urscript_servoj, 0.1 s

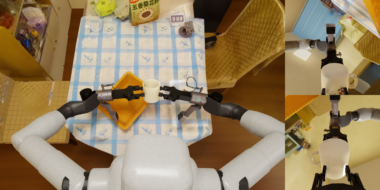R joints 66 58 -108 -90 -75 14 -58, 388 -64 243, 15 98 12, -82 5 58, 45. L joints -55 53 90 -86 83 3 59, 390 32 239, 6 -99 12, 81 -2 -58, 46. Camera 33 38 1174, 34 -1 -94, -1 -100 1
servoj([1.1570, 1.0135, -1.8807, -1.5749, -1.3015, 0.2467, -1.0124]) # right
rq_move(92) # right
servoj([-0.9558, 0.9269, 1.5635, -1.5006, 1.4454, 0.0573, 1.0217]) # left
rq_move(90) # left

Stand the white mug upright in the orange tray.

servoj([1.2514, 0.9949, -1.8801, -1.5667, -1.4922, 0.2734, -0.9744]) # right
rq_move(97) # right
servoj([-1.0549, 0.9152, 1.5632, -1.4765, 1.6263, 0.0882, 1.0519]) # left
rq_move(95) # left
